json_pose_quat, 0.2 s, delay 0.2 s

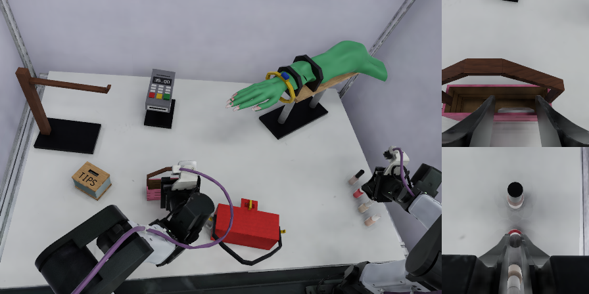R 297 -462 70, 78 0 -62, 0 -100 0, 13. L 308 127 81, 97 5 -22, 6 -100 1, 46. Camera -118 200 859, 56 -21 -80, -11 -98 18
{"right": {"position": [0.297, -0.462, 0.070], "rotation": [0.001, 0.901, 0.000, 0.434], "gripper": 0.013}, "left": {"position": [0.308, 0.127, 0.081], "rotation": [0.013, -0.782, -0.026, -0.622], "gripper": 0.046}}

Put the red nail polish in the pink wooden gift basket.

{"right": {"position": [0.297, -0.458, 0.108], "rotation": [0.000, 0.901, -0.001, 0.433], "gripper": 0.000}, "left": {"position": [0.279, 0.136, 0.098], "rotation": [0.015, -0.791, -0.027, -0.611]}}
